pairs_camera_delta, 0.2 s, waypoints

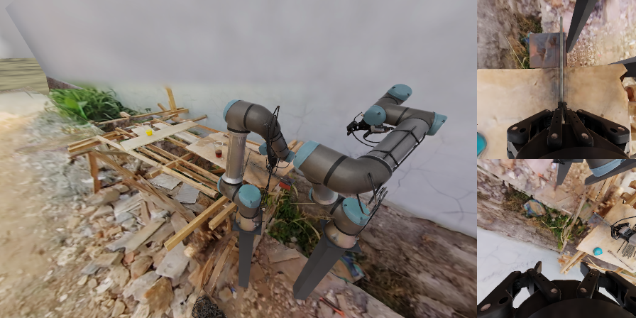R 685 -138 923, 7 44 90, -98 -13 14, 87. L 257 99 1266, 0 82 58, -68 42 -60, 5. Camera 834, 1 -82 -57

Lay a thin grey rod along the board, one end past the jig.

L: position x=-1 y=+4 z=+3 rotation rx=-0.1 ry=-0.1 rz=+0.1 grip=-5
